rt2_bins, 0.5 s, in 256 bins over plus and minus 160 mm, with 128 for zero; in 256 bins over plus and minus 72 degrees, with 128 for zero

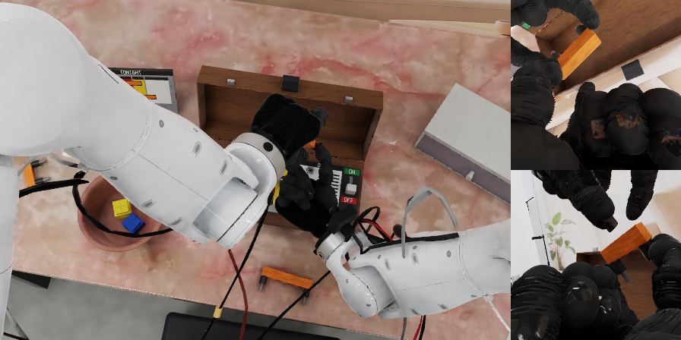R 442 -44 195, 91 6 41, -13 -90 41, 49, tips 1 -114 203, 0 -179 202, 8 -122 129, 21 -120 123, 31 -118 111. L 447 -45 234, 16 -42 -89, 98 -4 20, 32, tips -10 120 189, -10 168 192, -1 122 126, 9 123 120, 18 125 101. Camera 85 -24 957, 38 6 -93, 15 -99 0

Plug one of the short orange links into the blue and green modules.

0 128 128 128 128 128 128 143 128 128 128 128 128 128 128 128 128 128 128 128 128 128 128 131 122 116 128 128 128 173 128 128 128 128 128 128 128 128 128 128 128 128 128 128 128
